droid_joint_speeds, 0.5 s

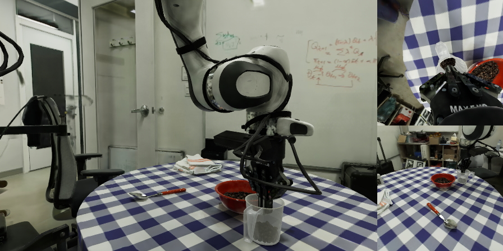R joints -10 26 -10 -126 9 152 -2, 520 -199 67, 0 0 -100, 42 91 0, 6. Camera 40 -391 294, 75 65 -8, 66 -76 0

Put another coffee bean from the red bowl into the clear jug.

[0.00, 0.00, 0.00, 0.00, 0.00, 0.01, 0.00, 0.79]
